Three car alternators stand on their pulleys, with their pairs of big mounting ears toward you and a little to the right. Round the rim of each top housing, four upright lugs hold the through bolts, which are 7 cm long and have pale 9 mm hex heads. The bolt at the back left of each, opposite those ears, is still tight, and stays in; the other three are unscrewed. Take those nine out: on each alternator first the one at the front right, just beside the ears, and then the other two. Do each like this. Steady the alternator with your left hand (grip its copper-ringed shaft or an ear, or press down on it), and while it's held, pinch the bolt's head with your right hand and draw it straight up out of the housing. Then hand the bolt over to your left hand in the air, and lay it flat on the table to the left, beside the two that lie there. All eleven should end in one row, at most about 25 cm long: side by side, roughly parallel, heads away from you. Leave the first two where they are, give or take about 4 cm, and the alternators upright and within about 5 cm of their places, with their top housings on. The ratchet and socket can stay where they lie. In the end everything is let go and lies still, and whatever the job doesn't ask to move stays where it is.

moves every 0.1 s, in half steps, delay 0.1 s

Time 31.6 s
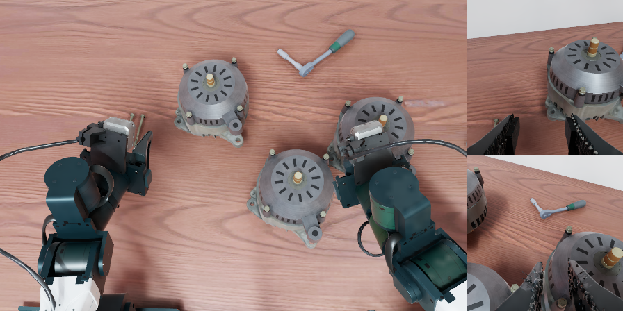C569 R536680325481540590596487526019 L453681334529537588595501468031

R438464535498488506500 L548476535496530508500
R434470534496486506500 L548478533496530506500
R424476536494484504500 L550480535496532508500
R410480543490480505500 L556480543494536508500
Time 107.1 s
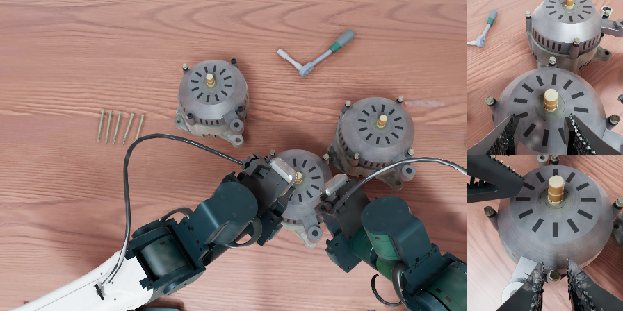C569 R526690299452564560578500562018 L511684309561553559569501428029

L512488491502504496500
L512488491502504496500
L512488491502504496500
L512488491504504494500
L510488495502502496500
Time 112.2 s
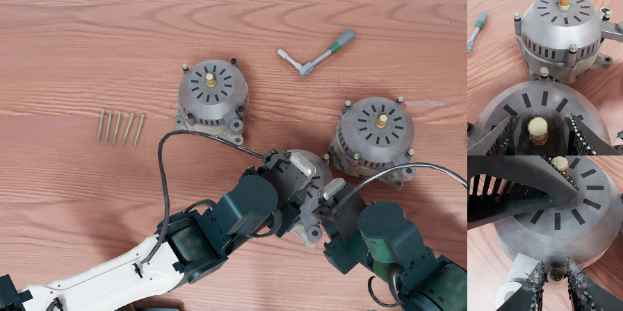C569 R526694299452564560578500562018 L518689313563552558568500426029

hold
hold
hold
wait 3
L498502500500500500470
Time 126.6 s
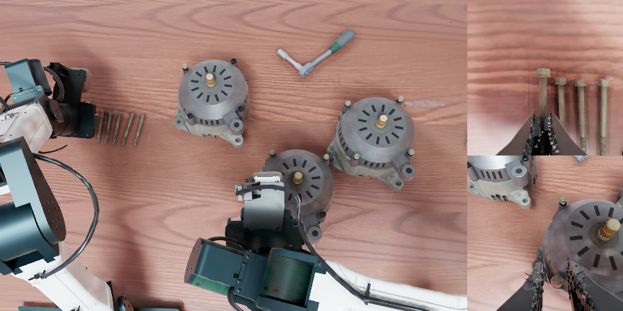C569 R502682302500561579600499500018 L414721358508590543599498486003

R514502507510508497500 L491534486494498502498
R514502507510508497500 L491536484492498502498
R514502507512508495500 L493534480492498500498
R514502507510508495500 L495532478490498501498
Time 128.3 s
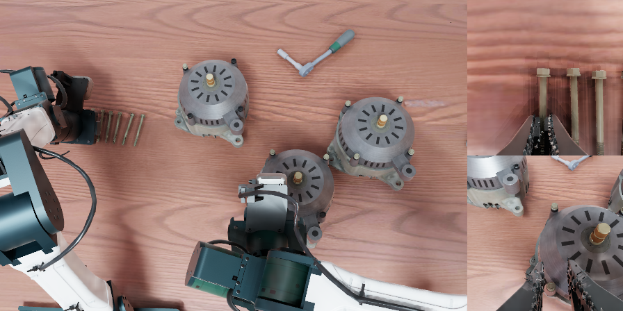C569 R504682303504557582600497496018 L413728357506591540599499486004

L500498500500500500509
hold
hold
hold
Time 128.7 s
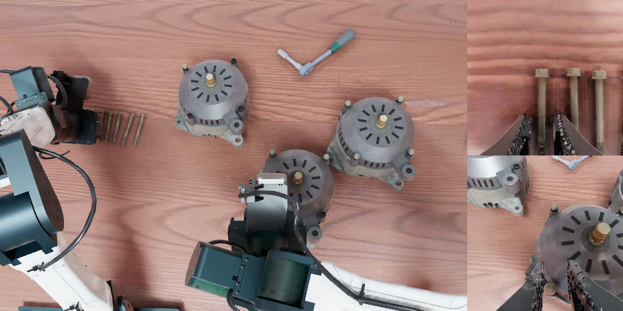C569 R504683303504557582600497496018 L413728357506591540599499486014

L500468500
L500438502
L499424510
L495400526514504503500
L500386528516506503500
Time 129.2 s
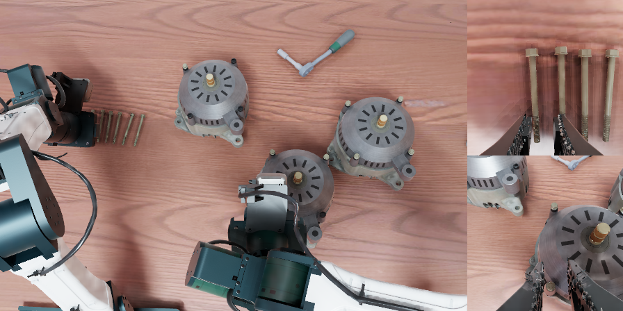C569 R504683303505557582600497496018 L414724353509594534599496487014

L503378526516508503500
L504398528518508503500
L521406521520518497500
L540410508518528491500
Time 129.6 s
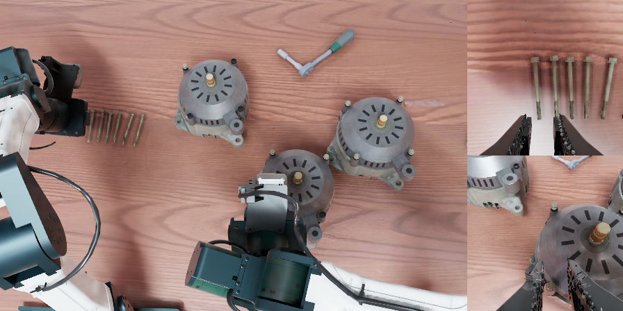C569 R504683303504557582600497496018 L414711353509593536599497484014

L548408507517532489500
L559402513523538487515
L569404508525544485515
L561422509523538487508
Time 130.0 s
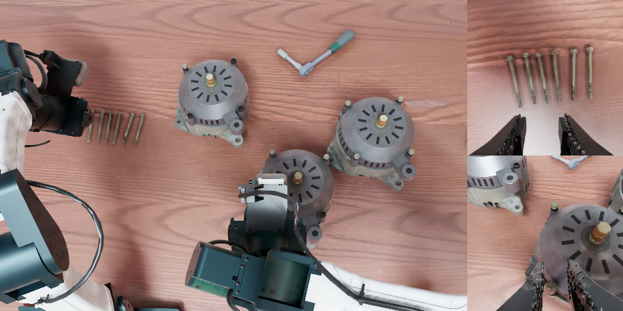C569 R504683303504557582600497497018 L421702350519592534595491471025

L567426508523542487500
L578426502523548485500
L568434506521540487500
L574430506525542487500
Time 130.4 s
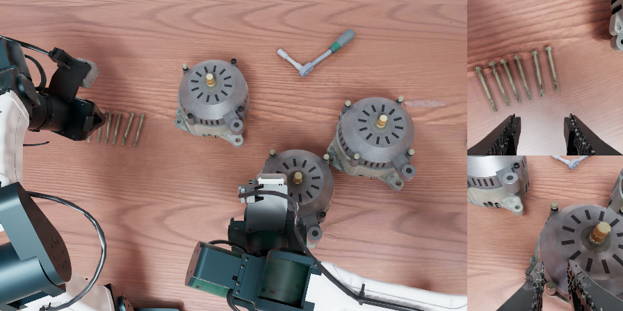C569 R504683303504557582600497497018 L428696346532589533588485454029

L582430500523546483500
L570438502521538487500
L574438502525542485500
L584436495525546483500
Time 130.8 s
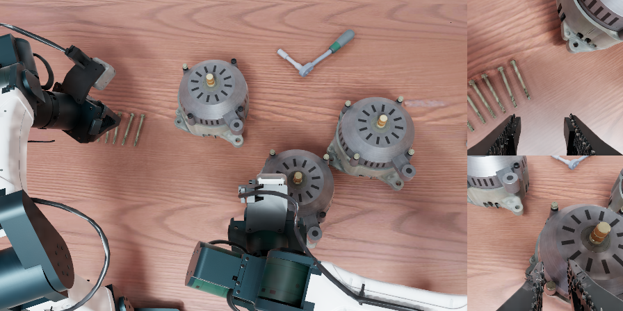C569 R504683303504557582600497497018 L436692344542586529578482440029

L600436489525554479500
L604434488527558479500
L603436486527558477500
L603440486527558477500
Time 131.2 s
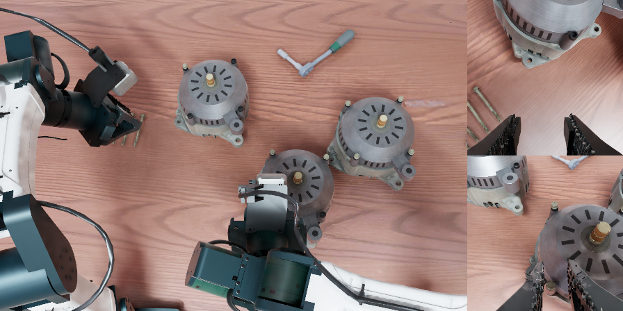C569 R504683303504557582600497497018 L449687340557580520558478422029

L603446484527556475500
L603452482525556473500
L576462492519540479500
R498502500 L576468494519540479500
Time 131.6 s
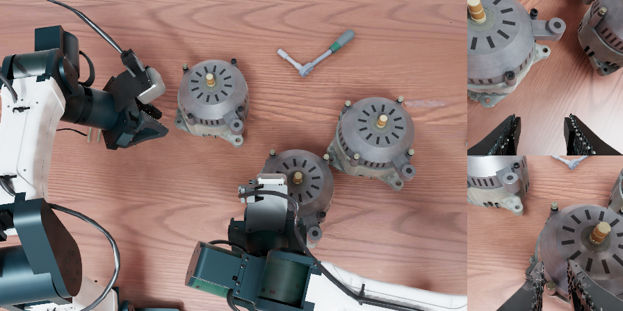C569 R504683303504557582600497497018 L463682335568573508533480408029

L583470487517542477500
L572474490513534479500
R498508500 L575474488515536477500
R498512498 L583472483515540477500
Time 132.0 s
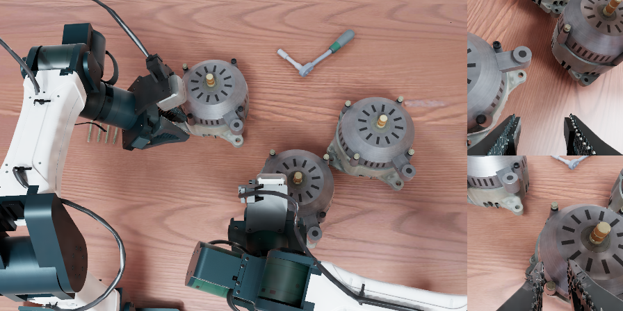C569 R504683303504557582600497497018 L472681332573568498514482403029

R496510498 L573474488511534479500
R494512498 L575476486513536477500
R494516500 L581478482513540477500
R494514500 L573480484511534479500
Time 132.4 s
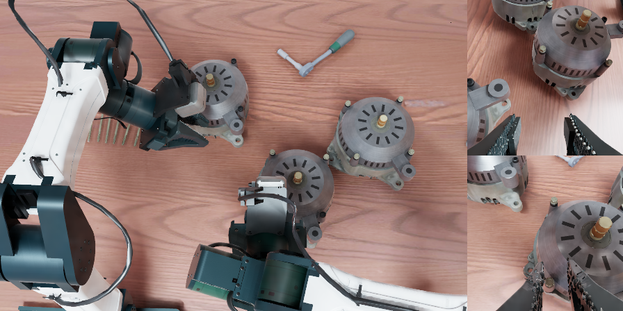C569 R504685302505557582600496497018 L482680328576564486495484401029

R496516500 L577482482513536477500
R494518500 L581482480511538475500
R496516500 L573484482509532477500
R496514500 L575490480511532477500
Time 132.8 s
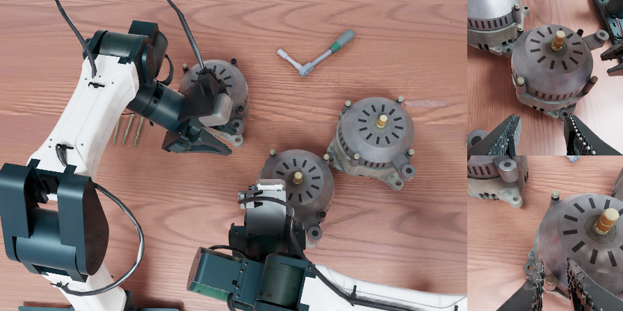C569 R504688302505558582600496497018 L492680324576559473475488404029

R496508500 L573490480511530479500
R496508502 L575492478509532479500
R496506502 L559490485507524482500
R496504502 L549492487505518484500
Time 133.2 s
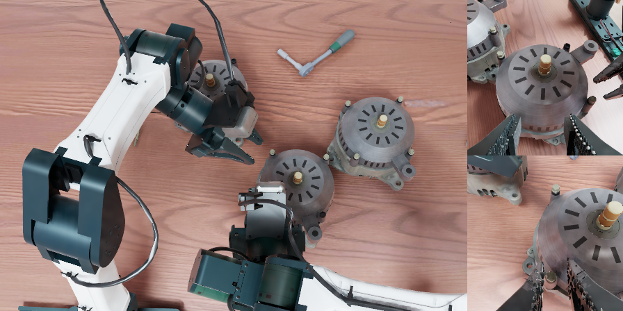C569 R504689302505558582600496497018 L501681320574556463460493409029

R496502502 L546492490503514484500
R496502502 L545494488503514486500
R496502502 L542494492503512486500
L538494494503510486500
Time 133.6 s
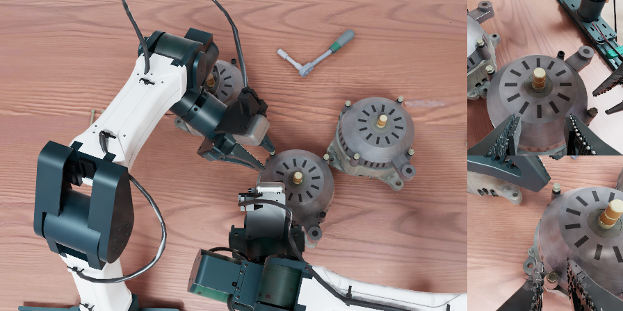C569 R503690302504558582600497497018 L505683317572555458453494412029

L536492496503508486500
L538494496503508488500
L538494494503508488500
L534494494501508488500
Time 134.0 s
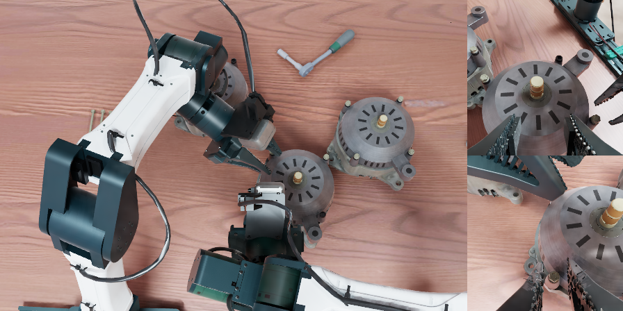C569 R503690302504557582600497497018 L507684316572554455450496414029

L528492496501506488500
L524490501501504490500
L524488501501502490500
L524488501501502490500
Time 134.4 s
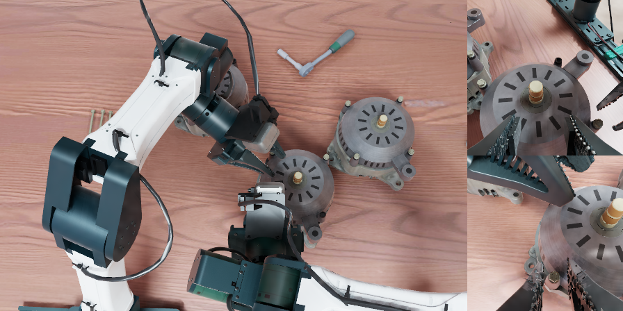C569 R503690302504557582600497497018 L508684315571553454448496415029

L522488501501502490500
L518490501500502492500
L512492503
L506496502
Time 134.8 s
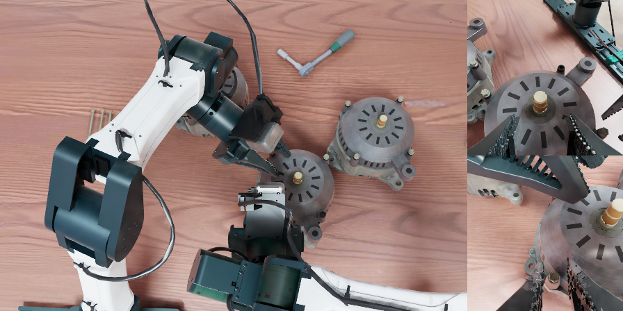C569 R503690302504557582600497497018 L511683315572551454447498415029

hold
hold
hold
hold
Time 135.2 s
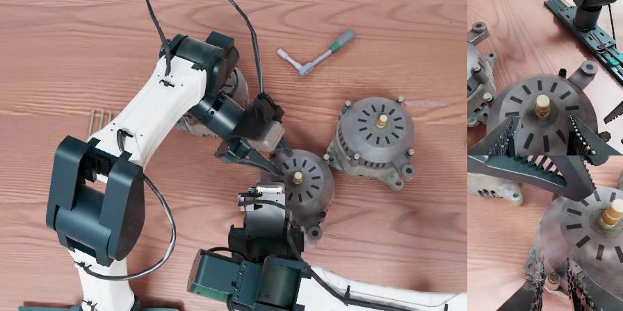C569 R503690302504557582600497497018 L511683315573550454447499415029

R498504500 L506508496
R498506500 L514516491
R500512500 L517522483
R500512500 L513526475490498507500
R500510500 L507522476488496507500
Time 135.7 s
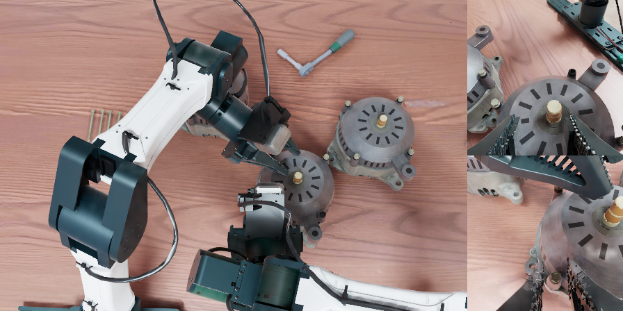C569 R503691302504557582600497497018 L515685316573551455445505416029

R500508500 L503516480488496507500
R500508500 L501514480490496507500
R502510500 L503512480490496505500
R502508500 L499510480490496505500
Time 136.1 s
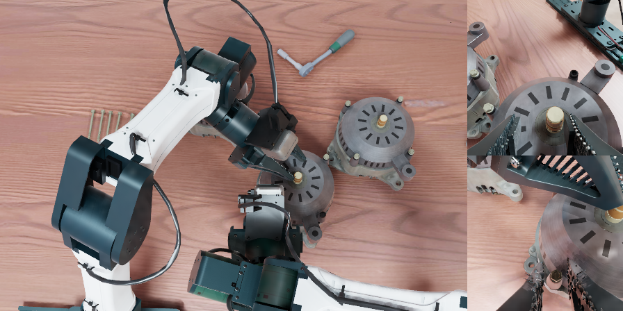C569 R503692302504557582600497497018 L517687315573551454445504416029

R502508500 L501512480492496504500
R500508500 L501510480492496504500
R500508500 L499506482492496504500
R500504500 L497500484494498504500
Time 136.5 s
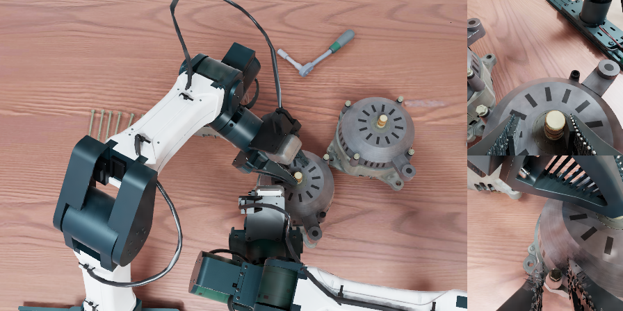C569 R503694302504557582600497497018 L518690313573550454446502416030

L493496486494498504500
L491496486496498504500
L491496486496498504500
L491496486496496504500
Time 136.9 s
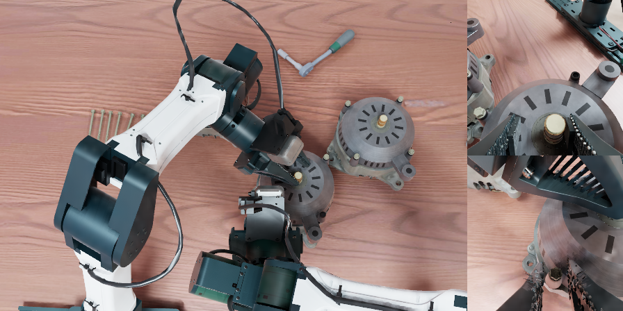C569 R503694302504557582600497497018 L518690313573550454446501416030

L493496488
L496494494
L498496498
hold
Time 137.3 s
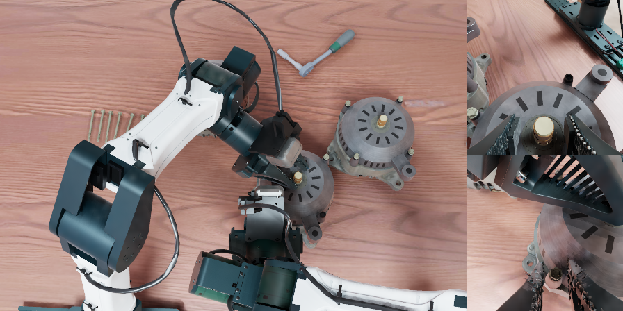C569 R503694302504557582600497497018 L518689312573550454447499415030

hold
hold
hold
hold
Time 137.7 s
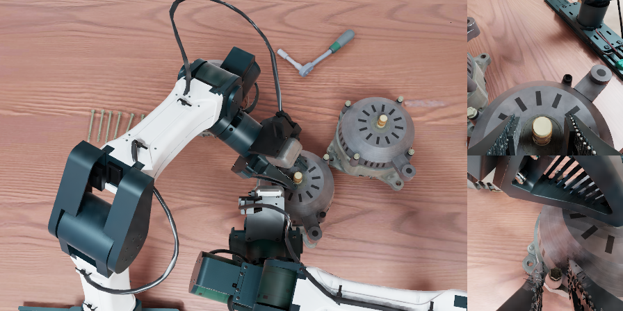C569 R503694302504557582600497497018 L518690311573550454447499415030

L500502500500502500470
L500502500500502500470
L500502502500500500488
L500502502500500500488
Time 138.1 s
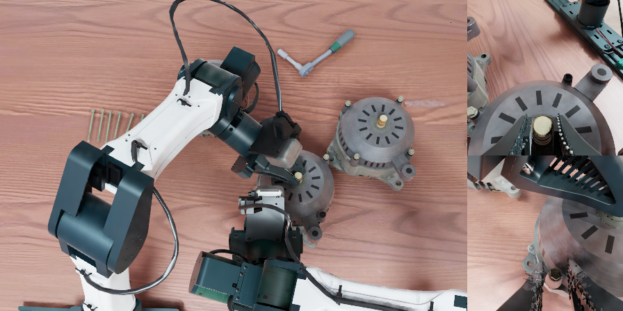C569 R503694302504557582600497497018 L518690311573551454447499415013

L500502500500500500488
R500500500500500502489
R500500500500500502489
hold
hold
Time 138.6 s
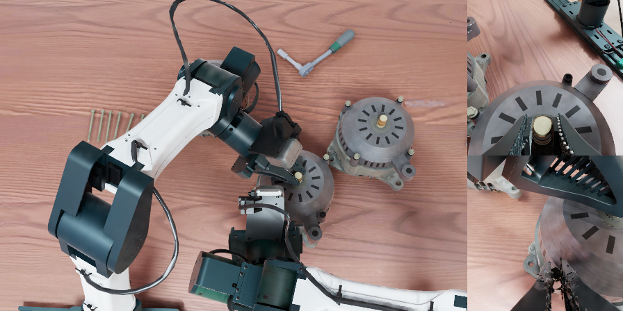C569 R503694302504557582600498497008 L518690311573551454447499415013

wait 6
R500496500
R500492500
R498482500
R496472500500500504500
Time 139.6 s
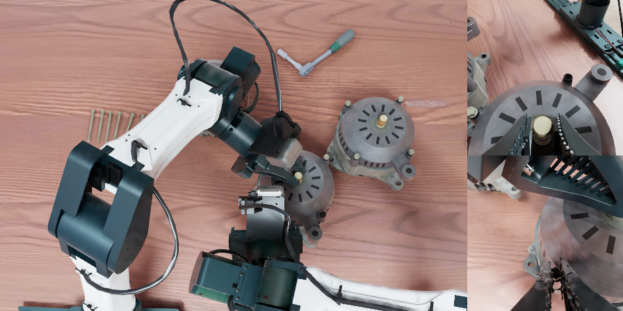C569 R503694302504557582600497496008 L518690311573551454447499415013

R492460500
R488446503500500506500
R488436503502500508500
R486432505503500510500
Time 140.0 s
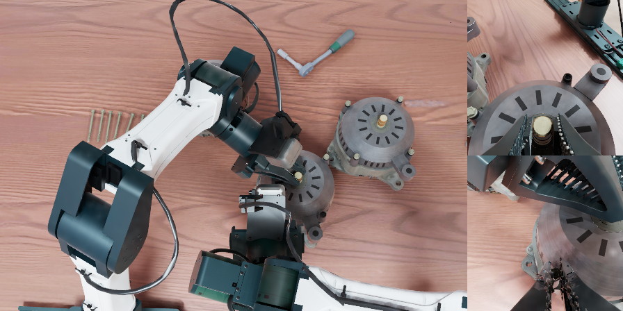C569 R504692302505558582600496497008 L518690311573551454447499415013

R486428505503500510500
R486426505502500508500
R486426505502500508500
R486426505505500510500
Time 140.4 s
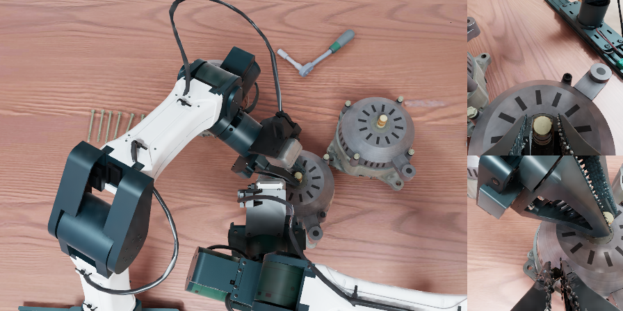C569 R504684302505558581600495497008 L518690311573551454447499415013

R486426505505500510500
R488426505503500510500
R492442504502500508500
R496460502502500506500
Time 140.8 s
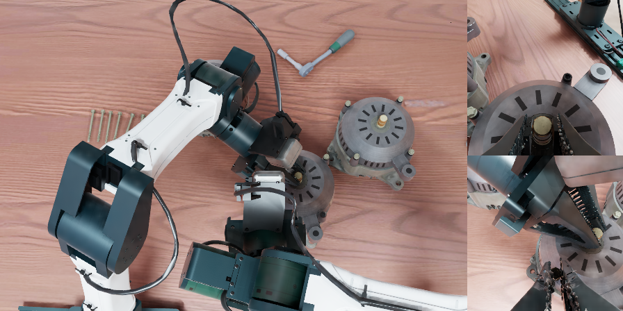C569 R503678302505558581600496497008 L518690311573551454447499415013

R496466500500500508500 L488490507502494498514
R492460496501500512500 L479478513506490498512
R494454502499500526500 L455462514502476492509
R496454508496498538500 L435446520501464486500
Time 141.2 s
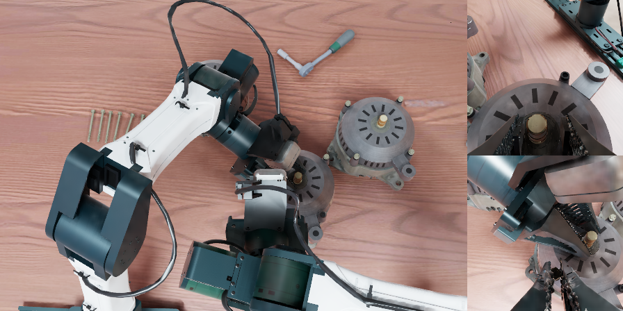C569 R504675302506558581600495497008 L517690311573551455447500415024

R498462506496496532500 L443448517497468486500
R515486517494494530500 L448450509489466483500
R517504525492490532500 L448458503483464477500
R517508521491490521500 L456464500483470481500
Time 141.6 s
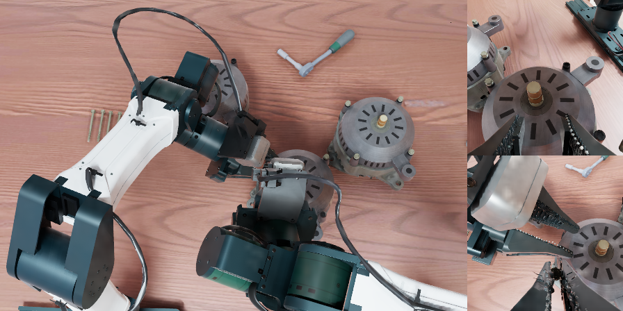C569 R504669304491557581598520496008 L507685313584547471464505407024

R517506519493488522500 L462460500481472477500
R511510523493490526500 L468464498483474475500
R515510523493490524500 L466466498481474477500
R509504518495492522500 L478466497481476473500
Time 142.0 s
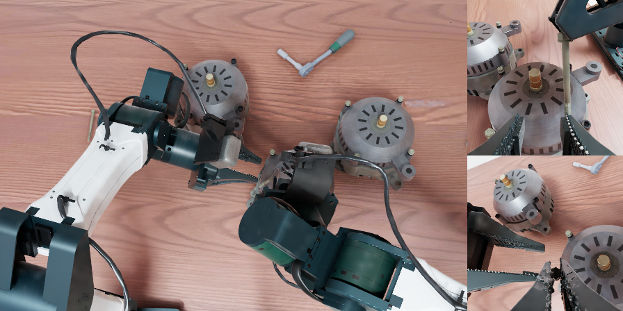C569 R509670309481556581593537496008 L500683313591537482479503402024

R503504514497494520500 L486470499483478473500
R501504512499496518500 L488474493475480475500
R501502510499496514500 L487478491469482480500
R500498506499498510500 L496482492469488484500
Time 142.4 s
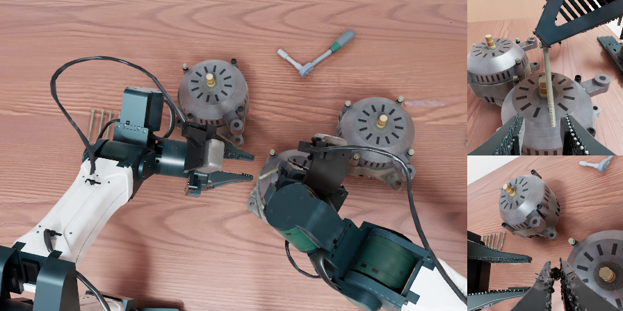C569 R510671313475553581588547496008 L499681314597525493490508401024

R498494504500498508500 L504488496471492486500
R498494504500498508500 L508492498473494487500
R500494506500500508500 L508496496473496491500
R498494504500500506500 L506498494472498496500
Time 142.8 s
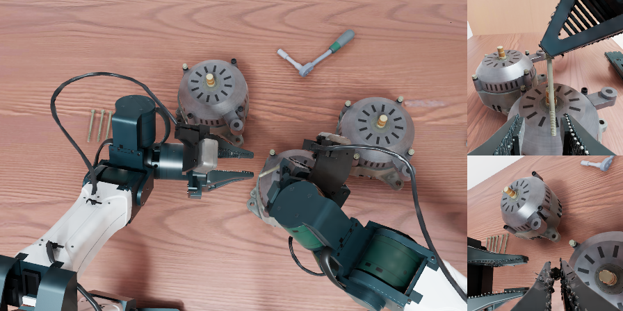C569 R511671313474552581586550496008 L499679314599516497496507400024

R496494502 L504496494478500497500
R496494502 L502496496484500499500
R496494502 L502496498490502499500
R496494500 L502496498
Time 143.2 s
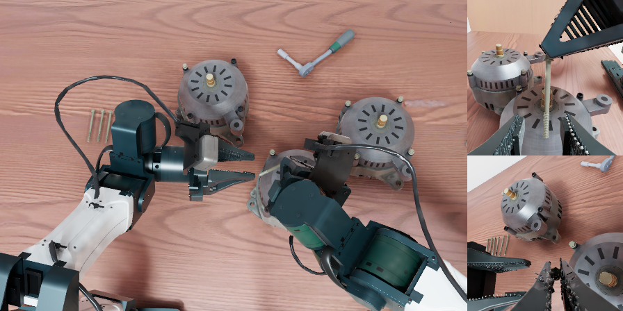C569 R511671314474552581586551496008 L500679314599515498498498400024

R496494500 L502496498
R498494500 L502496498
R498494502
R498494502
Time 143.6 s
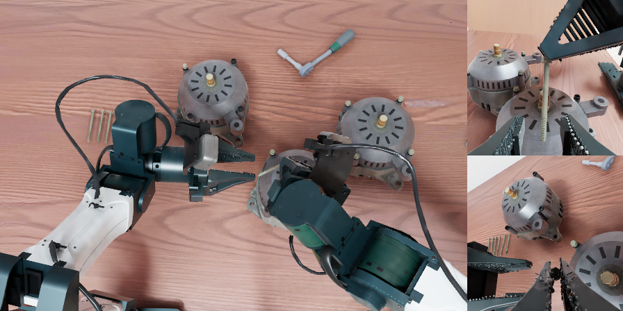C569 R511671314473552581586551496008 L500679313599514497497496400024

R498494500
R498494500
R500494500
R498494500
R498494500
R498496500
R498496500
R500496502
R500496502
R498496500
R498496500
R500496502
R500496502
R500496500
R500496500
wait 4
L510504499
L522506499502500500500
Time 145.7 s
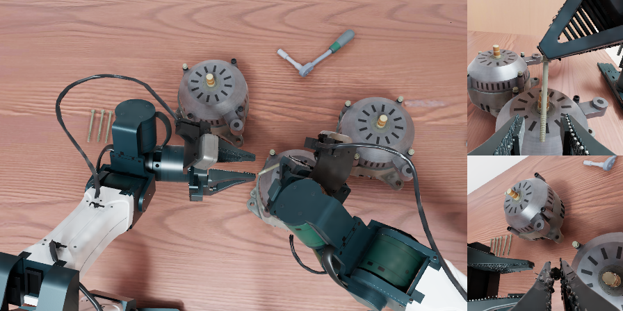C569 R511671314472552581585552496008 L500679314599514496496497400024

L530512496498500502500
L530522496492496504500
L522524501492494504500
L516526501490494505500
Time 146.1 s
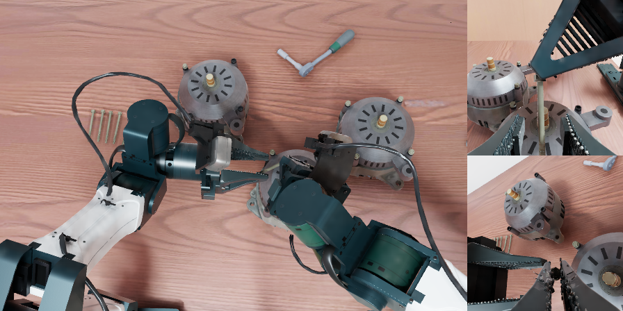C569 R511671314472552581585552496008 L505677313599512493493502400024

L508526502490494505500
L504524500490494505500
L500520500492494504500
L498518500492494504500
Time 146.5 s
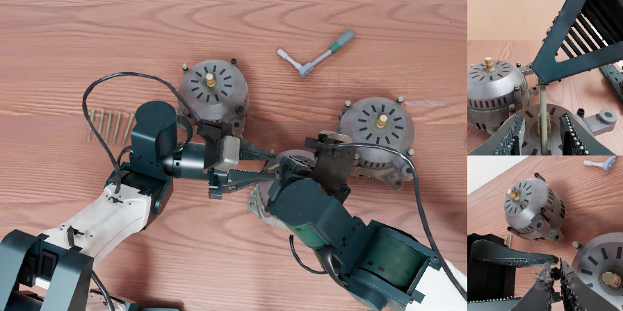C569 R511671314472552581585552496008 L508678313599512493492502400024

L496518500494494504500
L496518498494494504500
L496518498494494504500
L496516496494496502500
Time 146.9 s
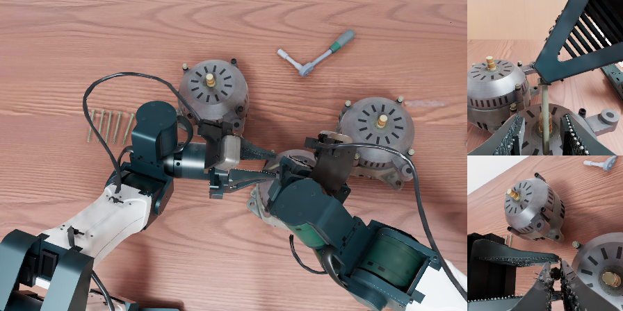C569 R511671314472552581585552496008 L508679313599513494494501400024

L498512496494498502476
L498506498496498502476
L500502498498498500494
hold
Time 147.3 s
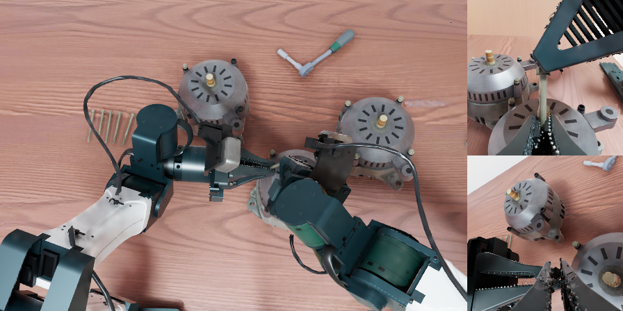C569 R511671314472552581585552496008 L507680313599514495495499400003

hold
hold
R500500502500500500511
R500500502500500500511
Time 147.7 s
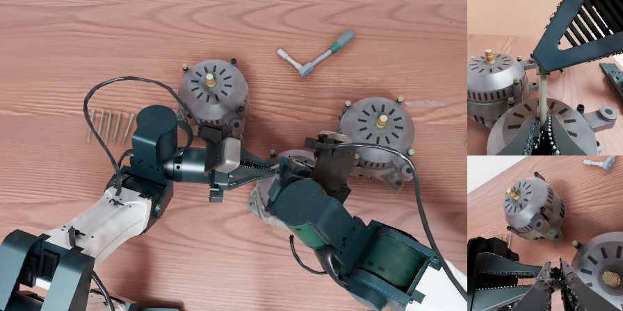C569 R511671314472552581585552496010 L507681313599514495495498400003

R500500502500500500506
L500494502
L500494500
L500494500
R502496498500498500500 L482496503502500500498
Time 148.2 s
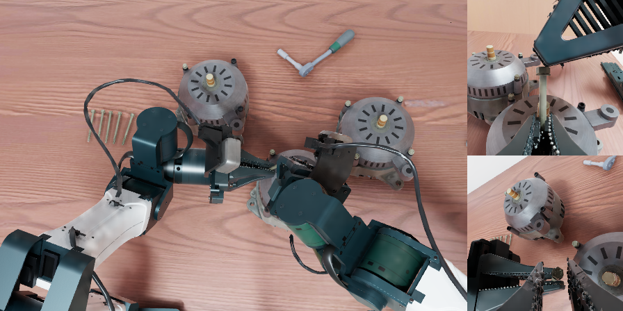C569 R511671314472552581585552496018 L507682313599514496496497400003

R506492496500496498500 L464498506500496502498
R508490496502490498500 L441498515498490506498
R508494496502486496500 L423492526502486508498
R506500494502482492500 L418484534510484507498
